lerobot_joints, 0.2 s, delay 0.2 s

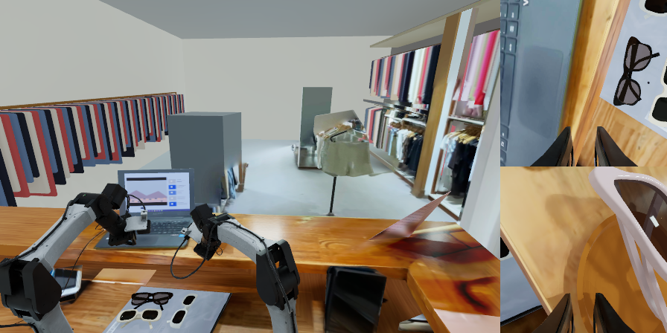R joints 46 104 103 -51 15 -27, 363 1 255, 61 24 -76, 76 -45 47, 16. L joints -6 80 98 -76 6 68, 313 258 317, 51 -16 -84, -84 -29 -45, 17. Camera -476 -219 852, 95 7 -30, 7 -100 0
{"right_j1.pos": 45.9, "right_j2.pos": 103.6, "right_j3.pos": 102.8, "right_j4.pos": -50.7, "right_j5.pos": 15.5, "right_j6.pos": -27.0, "right_grip.pos": 16, "left_j1.pos": -5.7, "left_j2.pos": 80.1, "left_j3.pos": 98.0, "left_j4.pos": -76.0, "left_j5.pos": 6.4, "left_j6.pos": 67.6, "left_grip.pos": 18}

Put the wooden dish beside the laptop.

{"right_j1.pos": 47.3, "right_j2.pos": 91.0, "right_j3.pos": 97.9, "right_j4.pos": -51.8, "right_j5.pos": 18.6, "right_j6.pos": -23.5, "right_grip.pos": 17, "left_j1.pos": -12.6, "left_j2.pos": 81.8, "left_j3.pos": 99.3, "left_j4.pos": -75.3, "left_j5.pos": 4.7, "left_j6.pos": 64.7, "left_grip.pos": 17}
